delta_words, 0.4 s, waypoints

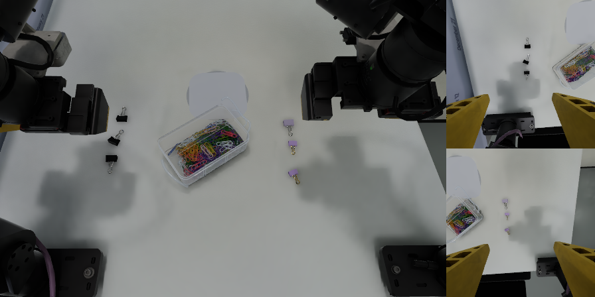R 178 350 249, 1 97 24, 100 -1 1, 93. L -225 362 238, 2 96 27, 100 -2 -2, 94. Camera 513, 0 88 48, 100 0 0

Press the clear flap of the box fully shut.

R tipaway 0 open 1 L left 4 up 9 away 11 tipaway 4 ccw 1 tipleft 1 open 1
